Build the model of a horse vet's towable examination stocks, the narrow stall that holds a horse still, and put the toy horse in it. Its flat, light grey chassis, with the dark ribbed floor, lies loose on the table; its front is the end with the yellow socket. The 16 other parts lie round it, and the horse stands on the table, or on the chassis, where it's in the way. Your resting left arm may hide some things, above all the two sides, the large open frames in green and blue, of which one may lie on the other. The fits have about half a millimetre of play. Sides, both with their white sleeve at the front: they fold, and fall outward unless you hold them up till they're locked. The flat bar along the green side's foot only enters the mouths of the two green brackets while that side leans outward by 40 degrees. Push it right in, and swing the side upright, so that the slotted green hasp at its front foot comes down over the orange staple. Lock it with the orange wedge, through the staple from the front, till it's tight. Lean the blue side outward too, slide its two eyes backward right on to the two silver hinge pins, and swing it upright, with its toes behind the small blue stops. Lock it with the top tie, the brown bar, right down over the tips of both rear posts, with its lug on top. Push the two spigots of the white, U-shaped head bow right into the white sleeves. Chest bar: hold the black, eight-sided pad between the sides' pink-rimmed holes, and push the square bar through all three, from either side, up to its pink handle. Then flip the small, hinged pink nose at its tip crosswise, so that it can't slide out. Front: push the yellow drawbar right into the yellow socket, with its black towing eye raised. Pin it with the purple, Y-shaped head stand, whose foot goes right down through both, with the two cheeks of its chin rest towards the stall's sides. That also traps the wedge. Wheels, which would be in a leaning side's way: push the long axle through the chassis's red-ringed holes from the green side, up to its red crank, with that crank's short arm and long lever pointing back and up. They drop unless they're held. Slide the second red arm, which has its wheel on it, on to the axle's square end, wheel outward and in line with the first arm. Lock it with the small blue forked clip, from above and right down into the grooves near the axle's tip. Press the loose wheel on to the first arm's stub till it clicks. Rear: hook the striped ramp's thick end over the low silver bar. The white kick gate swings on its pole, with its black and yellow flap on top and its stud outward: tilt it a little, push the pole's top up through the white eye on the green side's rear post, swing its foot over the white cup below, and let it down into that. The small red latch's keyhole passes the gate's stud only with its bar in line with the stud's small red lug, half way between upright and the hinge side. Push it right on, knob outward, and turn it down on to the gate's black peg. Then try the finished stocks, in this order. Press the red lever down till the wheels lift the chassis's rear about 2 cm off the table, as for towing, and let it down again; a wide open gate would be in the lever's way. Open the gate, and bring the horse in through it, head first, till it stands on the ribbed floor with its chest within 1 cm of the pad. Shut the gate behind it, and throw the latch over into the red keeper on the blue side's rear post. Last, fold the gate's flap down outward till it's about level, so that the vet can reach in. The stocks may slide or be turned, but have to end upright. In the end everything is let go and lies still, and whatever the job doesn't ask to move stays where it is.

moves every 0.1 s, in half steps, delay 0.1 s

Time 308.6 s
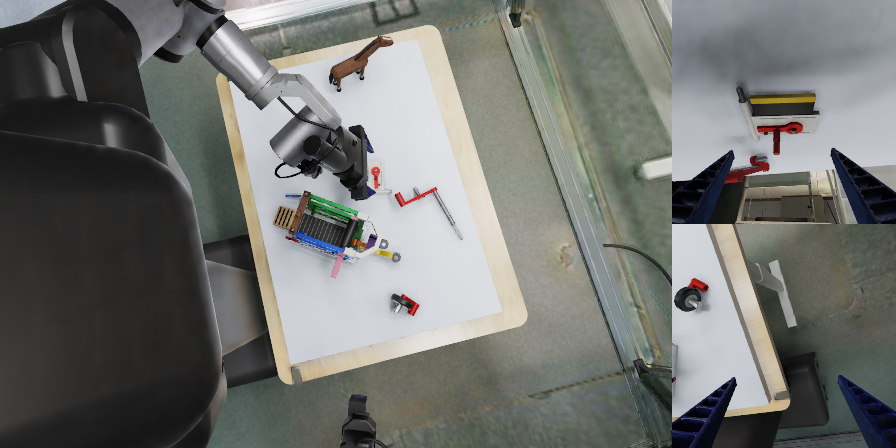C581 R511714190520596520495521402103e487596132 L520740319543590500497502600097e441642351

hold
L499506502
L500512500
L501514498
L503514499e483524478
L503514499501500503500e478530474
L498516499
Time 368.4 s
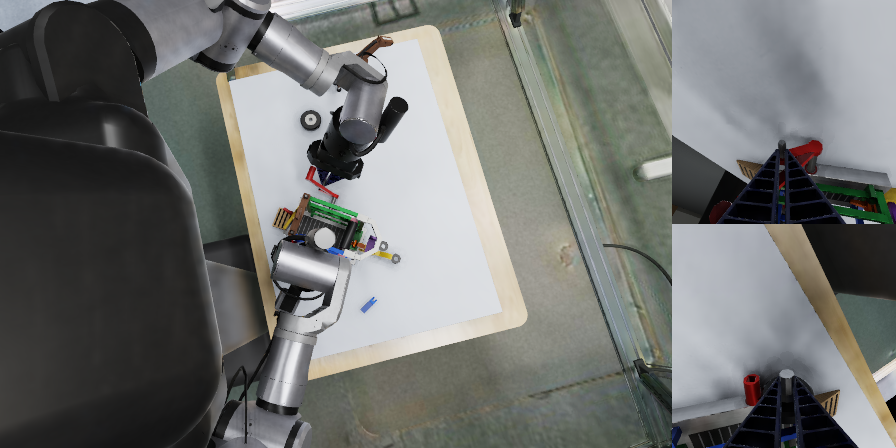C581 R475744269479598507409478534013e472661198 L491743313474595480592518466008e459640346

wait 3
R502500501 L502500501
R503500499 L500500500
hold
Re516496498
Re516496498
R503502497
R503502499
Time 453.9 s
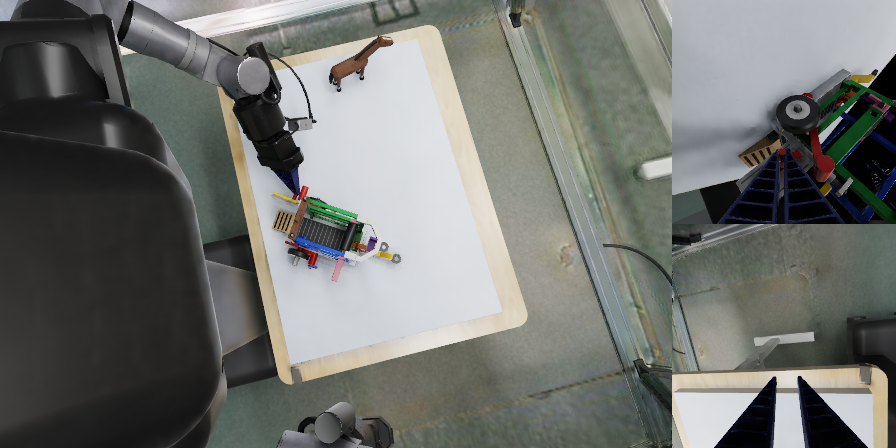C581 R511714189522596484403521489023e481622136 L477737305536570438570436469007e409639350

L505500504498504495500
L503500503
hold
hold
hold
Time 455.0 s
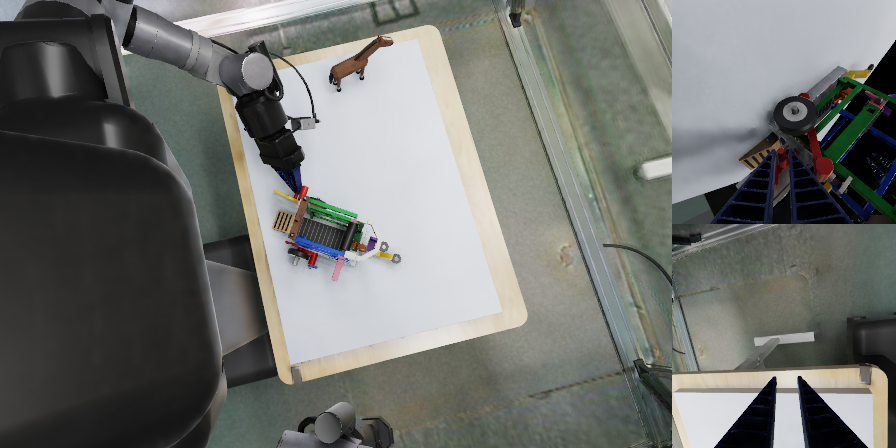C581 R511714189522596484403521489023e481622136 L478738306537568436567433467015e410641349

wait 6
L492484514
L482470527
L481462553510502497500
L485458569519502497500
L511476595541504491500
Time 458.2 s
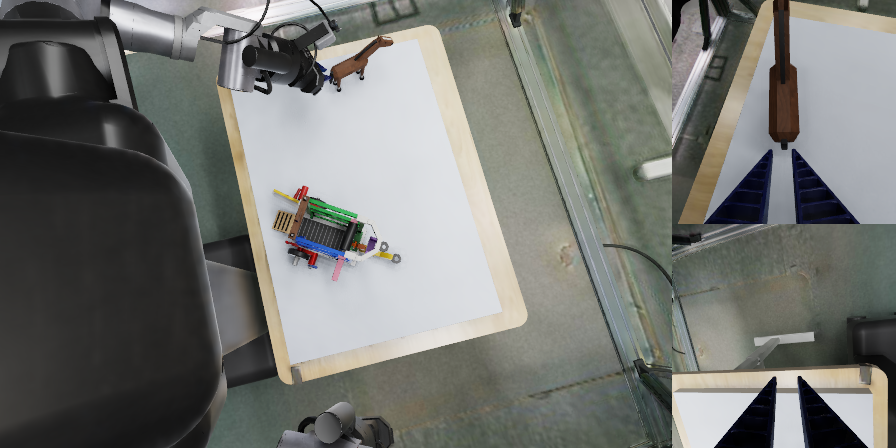C581 R511714189522596484403521489023e481622136 L494731377556577531549500413021e403638347

L502512496499502497500
L501514498
L500516500
L503516499
L503514499
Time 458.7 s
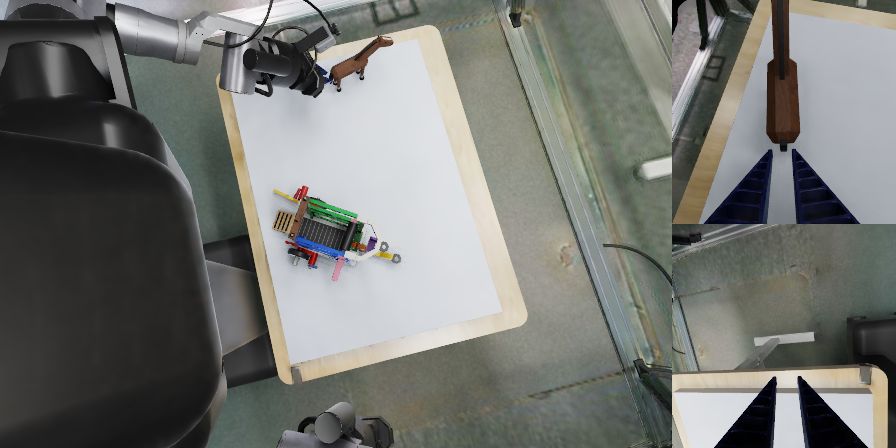C581 R511714189522596484403521489023e481622136 L495735377557576531548499412021e404640347

L503514499
L503514499
L503510497
L502510496
L502510496
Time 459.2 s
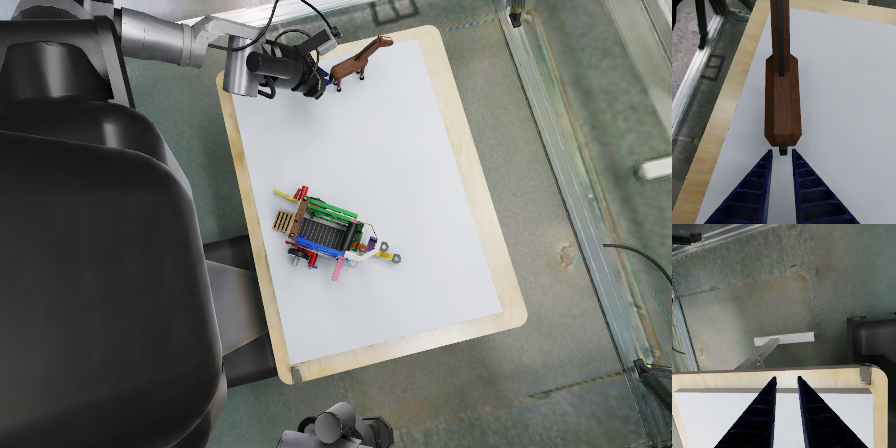C581 R511714189522596484403521489023e481622136 L496737377557576531548499412021e406641346

L501508498
hold
hold
hold
hold
L499500497501500503478
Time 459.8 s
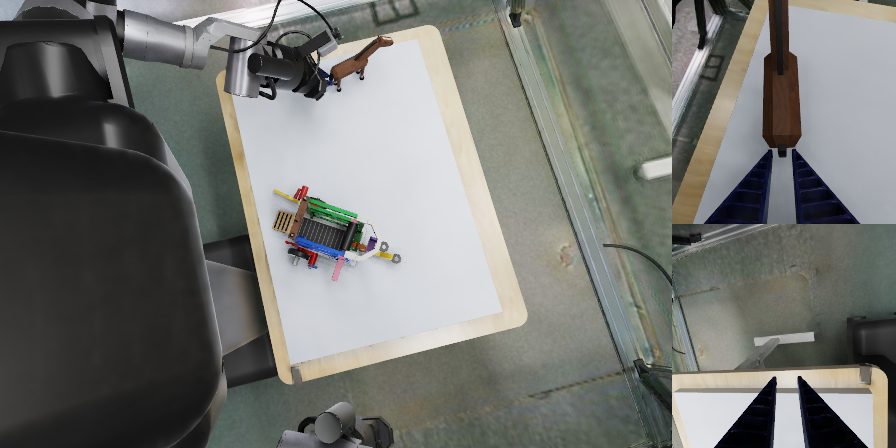C581 R511714189522596484403521489023e481622136 L496738377557576531548499412021e406642346

L499500497501500503478
L502498496500502500491
L501498498501502498493
L501498498500500500493
L500500500500500500493
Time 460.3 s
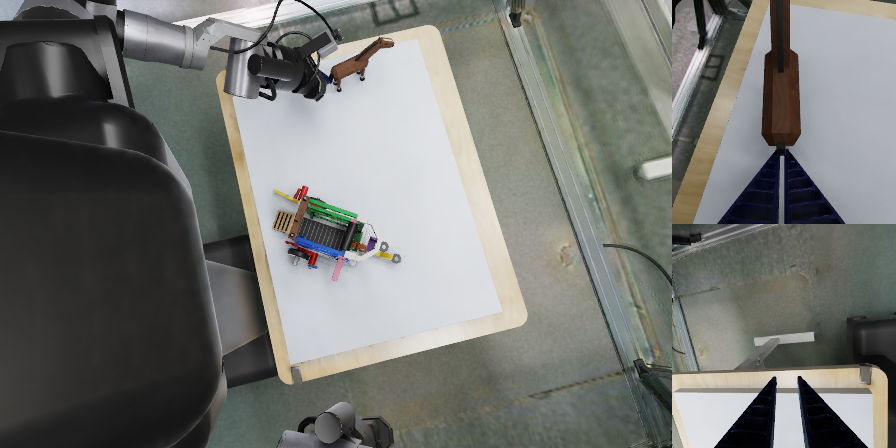C581 R511714189522596484403521489023e481622136 L495739377556577531548500412007e406642346

hold
hold
hold
hold
L500478500
L499458502
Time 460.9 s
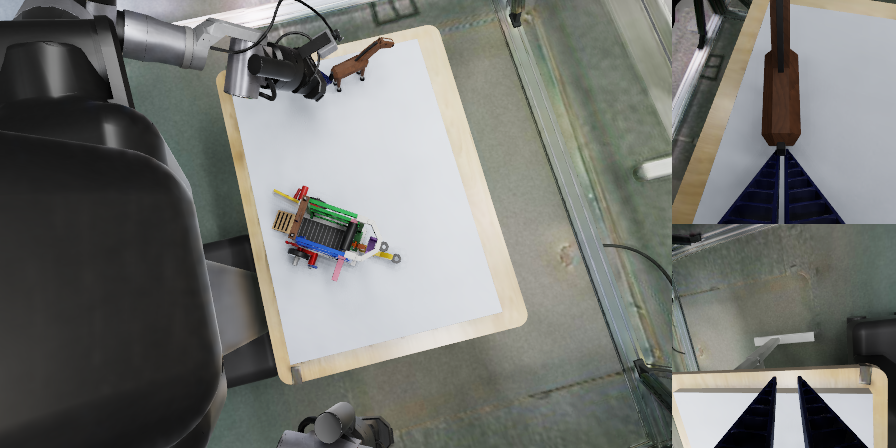C581 R511714189522596484403521489023e481622136 L495738377556577531547500412007e405641346

L464450492498506499493
L428454481498514499493
L396470475499518502493
L390474473500520500493
L385480468499520502493
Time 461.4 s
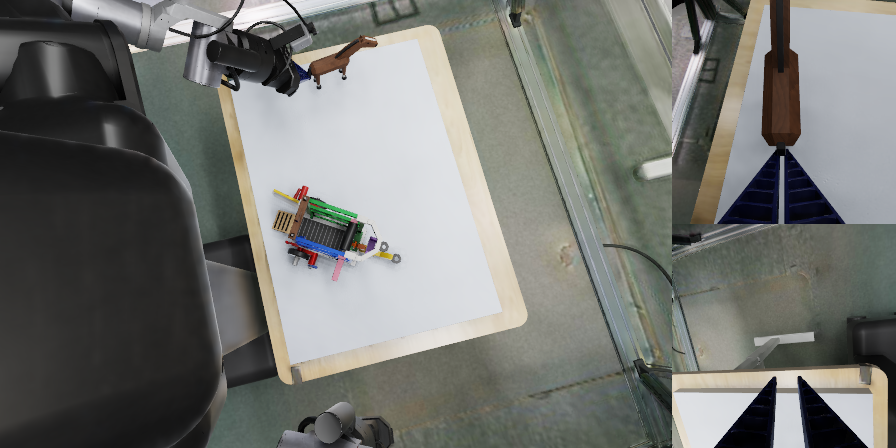C581 R511714189522596484403521489023e481622136 L480728373560576524537500407007e392627348

L387480465499522502493
L394482453500524500493
L396486443500524500493
L409494426499524502493
L419496417499526502493
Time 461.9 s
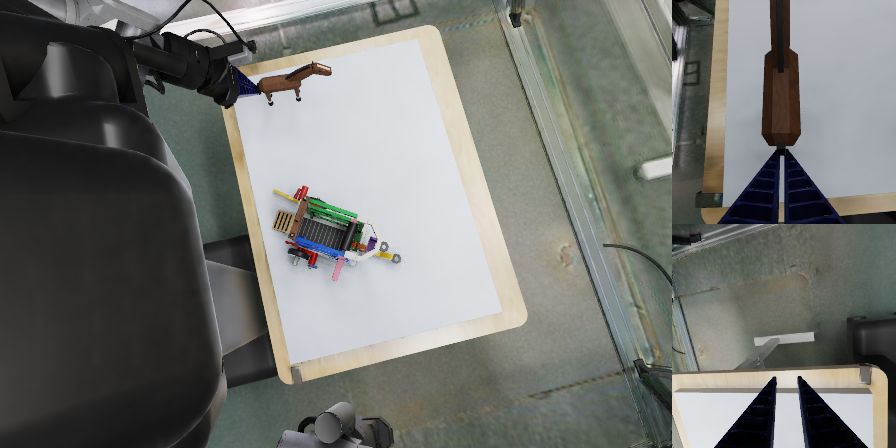C581 R511714189522596484403521489023e481622136 L453724360563577510516500401007e377612341

L433498404498526499493
L436500396499526502493
L455500389497524501493
L469498386498524499493
L484498381498524499493
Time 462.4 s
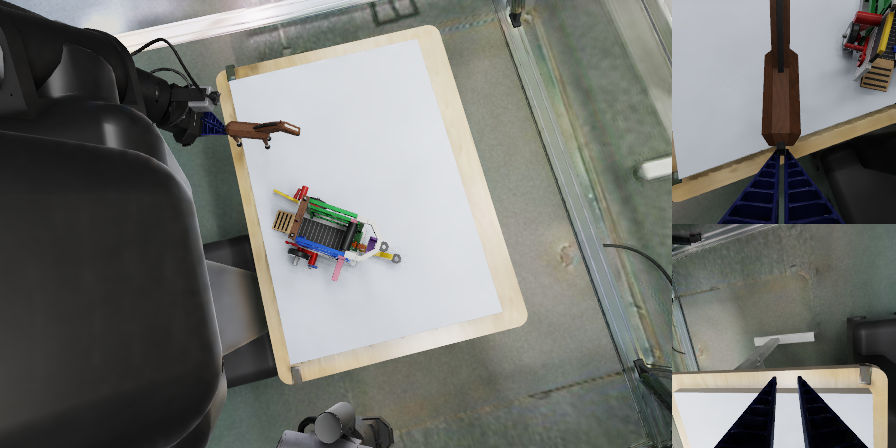C581 R511714189522596484403521489023e481622136 L438724335563577494491500400007e369607331

L491500380497522501493
L501508382498520499493
L503514382498520499493
L521532411498512499493
L537546442498506499493
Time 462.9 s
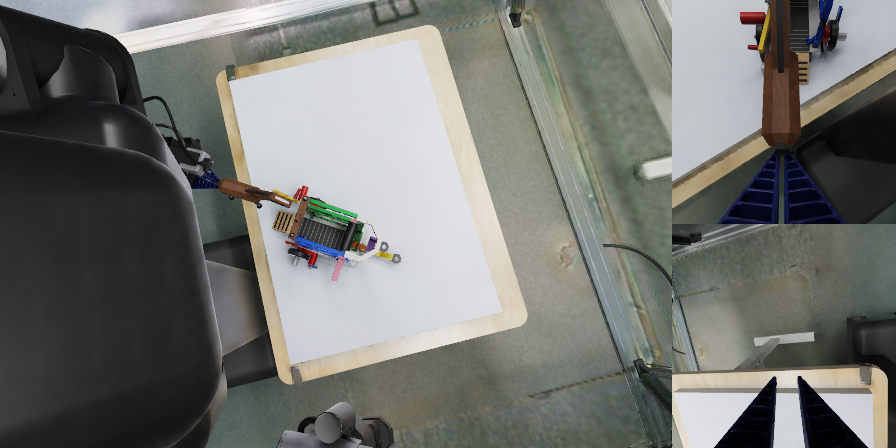C581 R511714189522596484403521489023e481622136 L437726305561577482471500404007e367610323

L538534470
L535514484
L520502493
L510498496
hold
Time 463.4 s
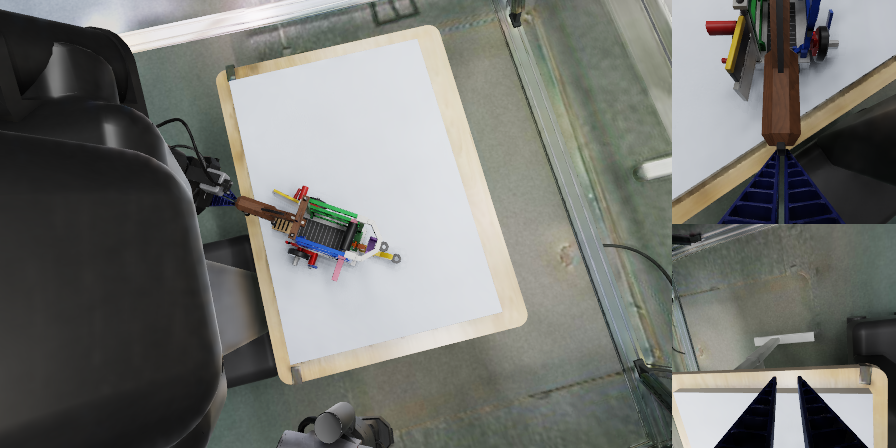C581 R511714189522596484403521489023e481622136 L444732299561577480469500405007e370619323

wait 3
L517500494
L535500488
L552498482
L556498480
L560496479
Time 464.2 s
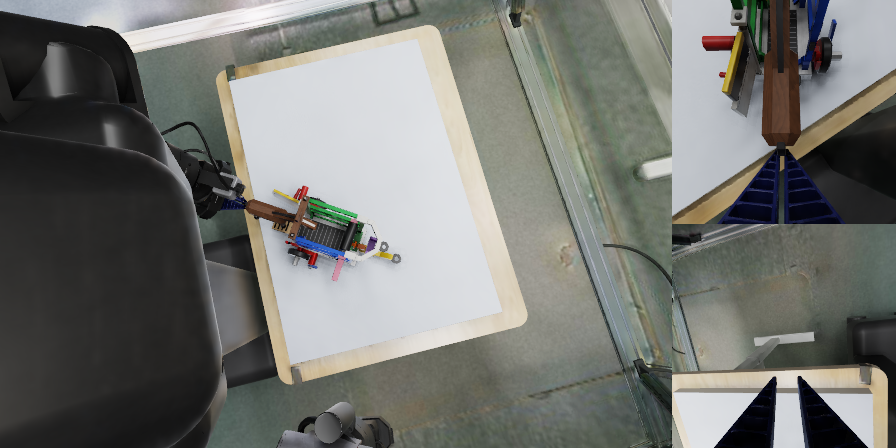C581 R511714189522596484403521489023e481622136 L451732297560577480470499405007e373623325

L560498479
L560498479
L559496477
L557496478
L554496479
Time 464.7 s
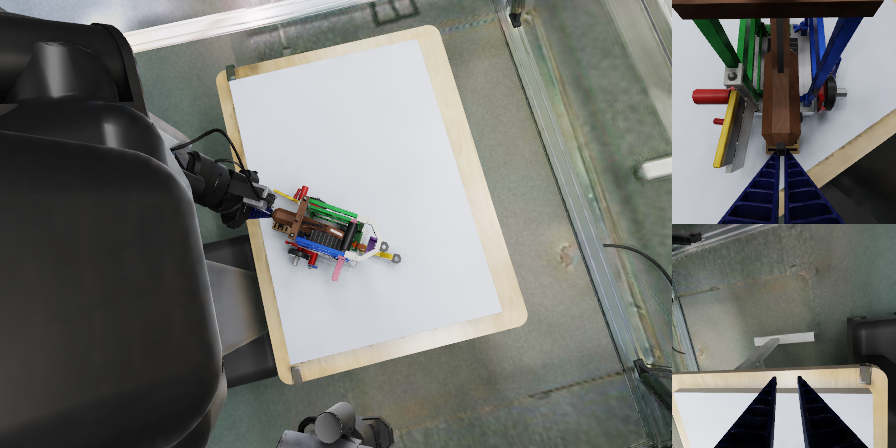C581 R511714189522596484403521489023e481622136 L465732292560577480470499405007e380632329

L543498485
L536498486
L518500492
L508498497
hold
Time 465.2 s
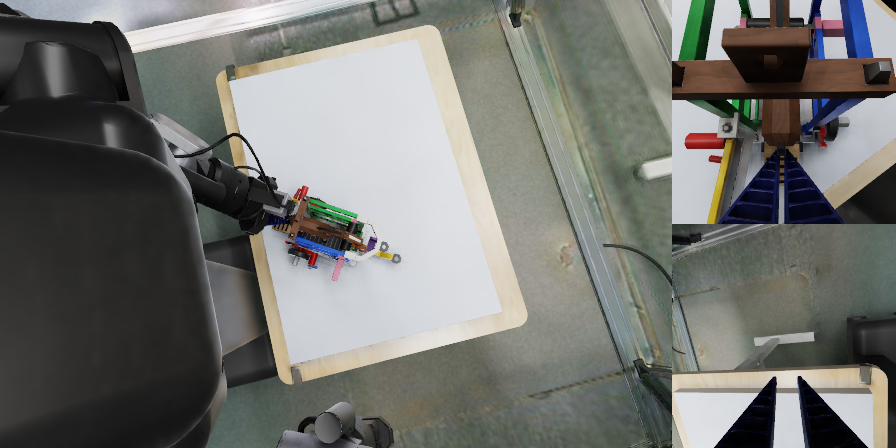C581 R511714189522596484403521489023e481622136 L473732289561577480470499405007e385638329

hold
hold
L508500497
L516502493501502498493
L522502494
L519504495
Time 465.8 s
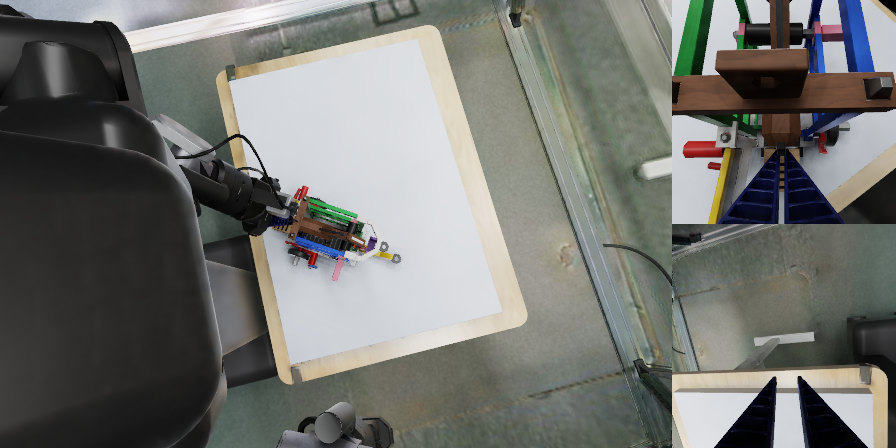C581 R511714189522596484403521489023e481622136 L476732288561577480469500405007e387640329

L517504494
L516504493
L510506496
L508508497
L503506499
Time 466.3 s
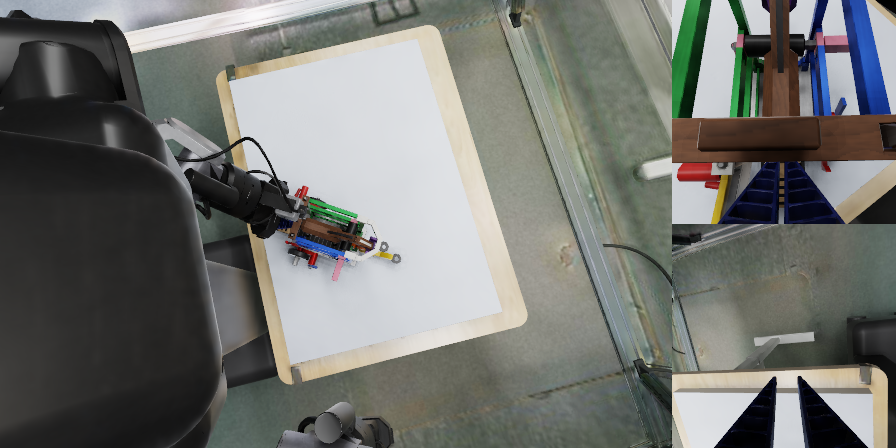C581 R511714189522596484403521489023e481622136 L479733287561577480469500405007e389642329

hold
hold
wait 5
L500500500498500499514
L500500500498500499506
hold
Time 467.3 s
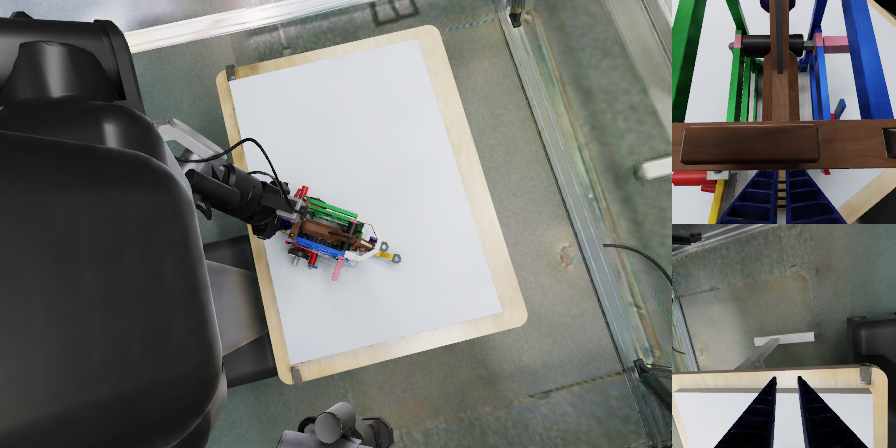C581 R511714189522596484403521489023e481622136 L480733286561576479469499405012e390643329

hold
hold
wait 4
L483494506
L467488512
L446464515
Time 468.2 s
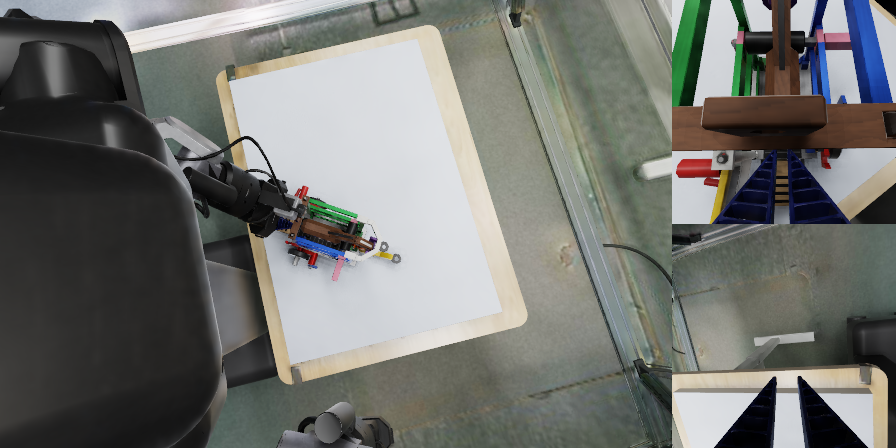C581 R511714189522596484403521489023e481622136 L476733288561576479469499405013e387639331

L438442516
L435452527485488511500
L440472540469476522500
L455492553460468529500
L463504554454464533500
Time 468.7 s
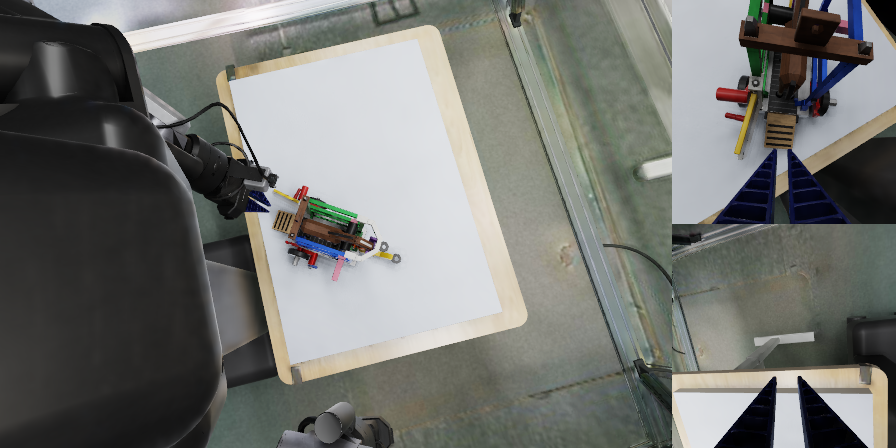C581 R511714189522596484403521489023e481622136 L462724295555579474482480404013e383624340

L484512556454464533500
L494514552456464534500
L505512541462470530500
L509512532466474525500
L512510524472480521500
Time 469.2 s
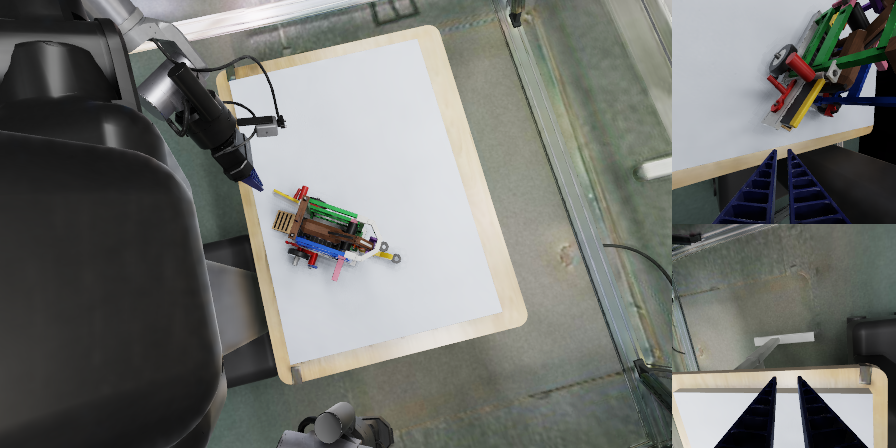C581 R511714189522596484403521489023e481622136 L459726306543579456525443421013e405614362

L511510522477484519500
L518508518477484519500
L523510518475482520500
L536510519473480519500
L541510517469478522500
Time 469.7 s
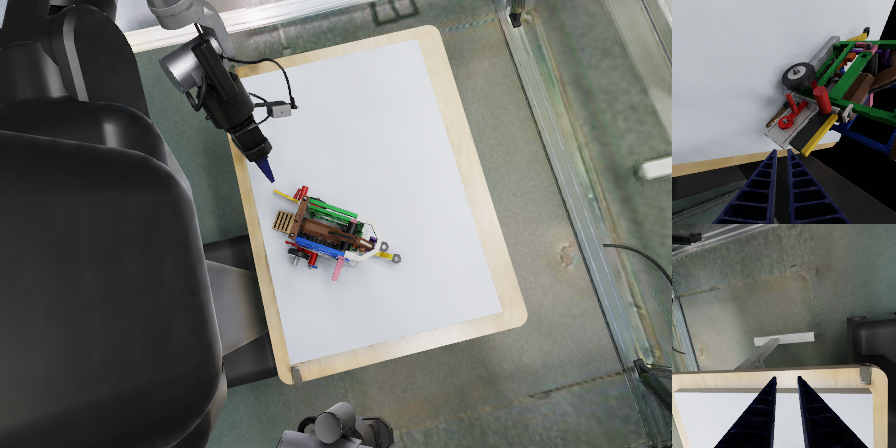C581 R511714189522596484403521489023e481622136 L465728311539574445551433446013e429613369

L546518508473482519500
L546528499478484517500
L531530487487492510500e513542484
L516528483e495534487
L507516488
